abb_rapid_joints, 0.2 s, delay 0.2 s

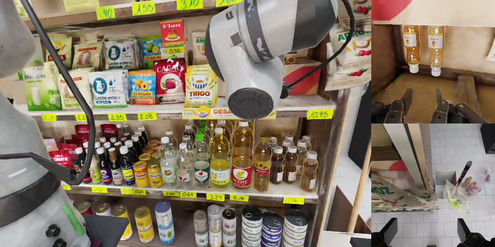R joints -5 -63 -7 -162 -2 127 -8, 349 -370 615, 47 -1 -88, -3 -100 -1, 88. L joints -70 13 6 -143 132 92 17, 442 -131 541, 94 -23 25, 23 97 1, 40. Camera -206 -14 556, 91 20 -37, 18 -98 -8
T_ROB_R: MoveAbsJ [-5.1,-63.3,-6.9,-162.0,-2.0,126.5,-8.0], vmax, fine, tool0;
T_ROB_R: g_MoveTo 88.4;
T_ROB_L: MoveAbsJ [-69.8,12.9,6.1,-142.8,131.6,92.5,17.5], vmax, fine, tool0;
T_ROB_L: g_MoveTo 39.8;

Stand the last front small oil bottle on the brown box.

T_ROB_L: MoveAbsJ [-73.7,24.1,2.2,-145.8,129.2,81.9,6.6], vmax, fine, tool0;
T_ROB_L: g_MoveTo 40.0;
